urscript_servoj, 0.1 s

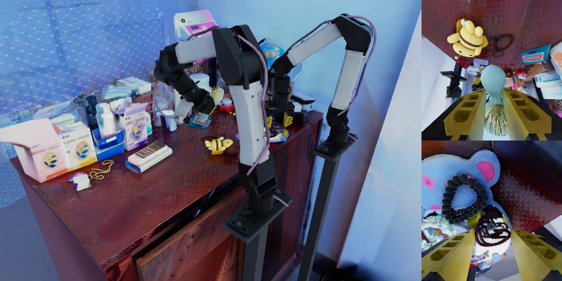R joints 14 87 47 -50 0 59, 220 -184 26, -1 0 -100, -71 -71 1, 56. L joints -6 105 86 -71 40 -91, 329 102 147, -5 -63 -77, 100 -8 -1, 24. Camera -322 770 564, 60 -63 -50, -73 -69 0
servoj([0.2476, 1.5157, 0.8126, -0.8798, -0.0043, 1.0298]) # right
rq_move(104) # right
servoj([-0.0973, 1.8320, 1.5058, -1.2384, 0.6931, -1.5924]) # left
rq_move(190) # left

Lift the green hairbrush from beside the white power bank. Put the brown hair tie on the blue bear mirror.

servoj([0.2477, 1.5250, 0.8145, -0.8743, -0.0021, 1.0368]) # right
rq_move(133) # right
servoj([-0.0973, 1.8320, 1.5058, -1.2375, 0.6942, -1.5924]) # left
rq_move(220) # left
